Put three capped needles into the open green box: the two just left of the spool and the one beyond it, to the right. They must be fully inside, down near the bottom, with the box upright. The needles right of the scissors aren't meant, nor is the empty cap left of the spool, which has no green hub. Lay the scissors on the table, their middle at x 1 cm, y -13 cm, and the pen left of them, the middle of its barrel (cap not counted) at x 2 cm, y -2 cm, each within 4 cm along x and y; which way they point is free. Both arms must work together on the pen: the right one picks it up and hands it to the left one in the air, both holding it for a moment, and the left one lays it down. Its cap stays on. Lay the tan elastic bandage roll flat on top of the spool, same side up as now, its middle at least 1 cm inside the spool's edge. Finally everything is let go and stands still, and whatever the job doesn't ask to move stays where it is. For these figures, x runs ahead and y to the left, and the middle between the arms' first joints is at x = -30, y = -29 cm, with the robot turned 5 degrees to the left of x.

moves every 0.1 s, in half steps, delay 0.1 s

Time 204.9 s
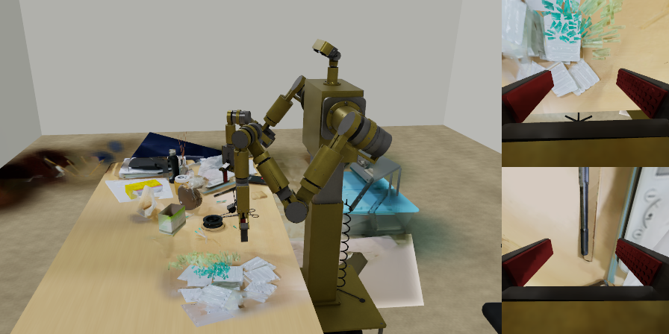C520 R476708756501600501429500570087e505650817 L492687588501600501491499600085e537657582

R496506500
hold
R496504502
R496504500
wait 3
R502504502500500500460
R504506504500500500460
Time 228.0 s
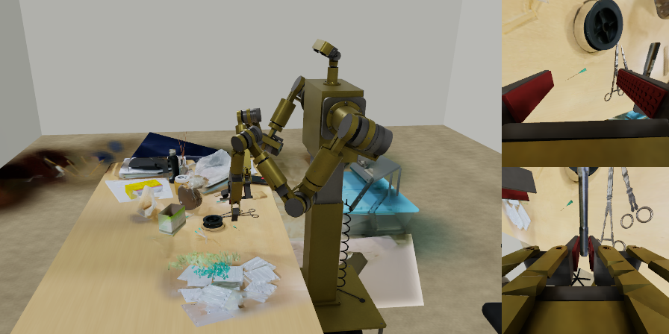C520 R496691685510587452484549585012e511656786 L481694666491591541485458590085e541665611

L511474630522498498500e514500556
L503488549510498501500e508500521
L501498508
hold
hold
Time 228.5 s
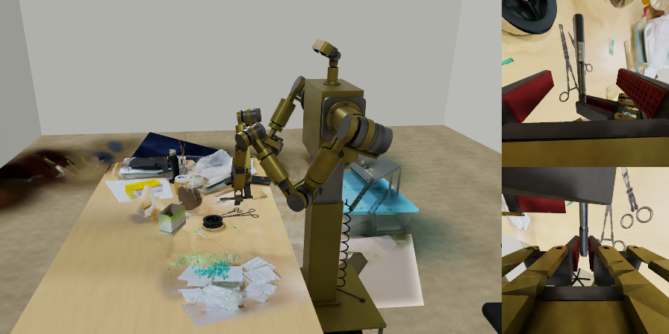C520 R496691685510587452484549585012e511656786 L482691683490586550484449585085e543666622

hold
L500502498500500500460
L500504496500500500460
L502504496500500500460e488500461
L502504498500500500460e483498448
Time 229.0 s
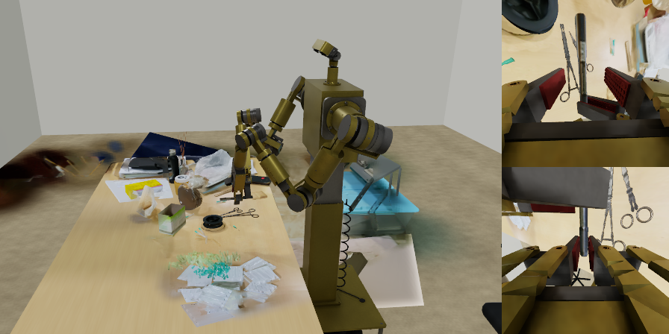C520 R496691685510587452484549585012e511656786 L483692683490586550483449584038e543666620

L499504492498502500473
L498502496498500500488
Le491496473
Le493498473
L500502496
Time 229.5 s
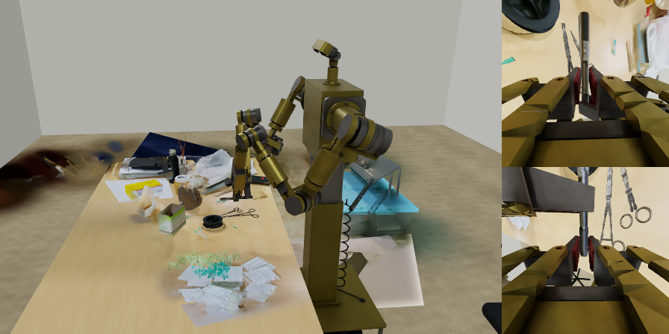C520 R496691685510587452484549586012e511656786 L482692683491586550483449585012e541665613

hold
hold
hold
hold
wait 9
R500498502500500500523
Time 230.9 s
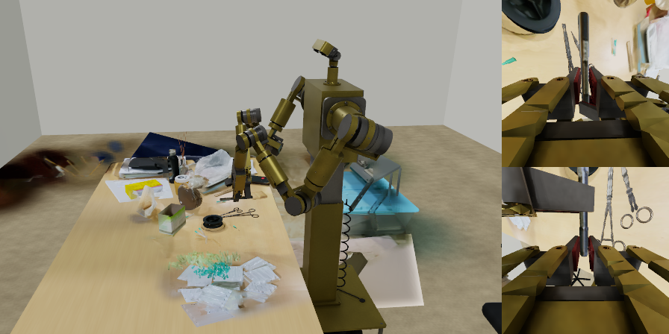C520 R496691685510587452484549585012e511656786 L482692682490586550483450585012e540666612

R500498500500500500523
R500492504500500500517
R499484510
R497480510
R497480510
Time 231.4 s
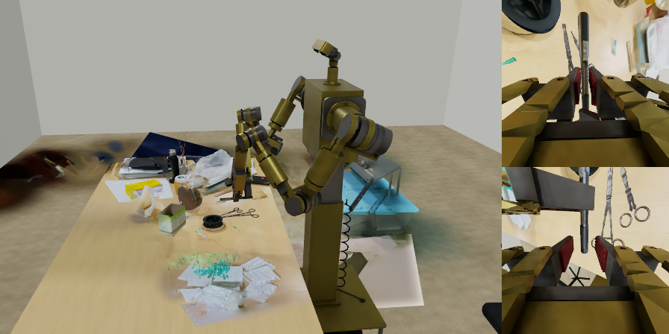C520 R496689686510587452484549585033e510655786 L482692682490586550483450585012e540666612

R497480512e484488514
R497482512e484488516
R497490508
R500496502
hold
